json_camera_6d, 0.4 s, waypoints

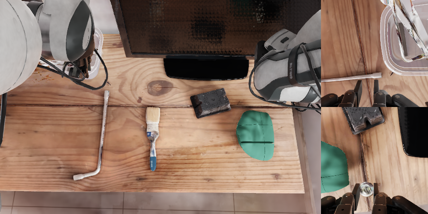R 331 -48 824, 1 32 95, 14 -94 31, 24. L -212 -102 776, -12 39 91, 19 -89 41, 22. Camera 884, 0 -31 -95
{"right": {"position": [0.331, -0.048, 0.824], "rotation": [-0.990, -0.132, 0.053, 0.142, -0.939, 0.313], "gripper": 0.024}, "left": {"position": [-0.212, -0.102, 0.776], "rotation": [-0.975, -0.218, -0.029, 0.187, -0.893, 0.409], "gripper": 0.022}}

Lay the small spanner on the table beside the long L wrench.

{"right": {"position": [0.331, -0.048, 0.824], "rotation": [-0.990, -0.130, 0.053, 0.141, -0.939, 0.314], "gripper": 0.000}, "left": {"position": [-0.264, -0.146, 0.793], "rotation": [-0.952, 0.137, -0.273, -0.236, -0.898, 0.372], "gripper": 0.021}}
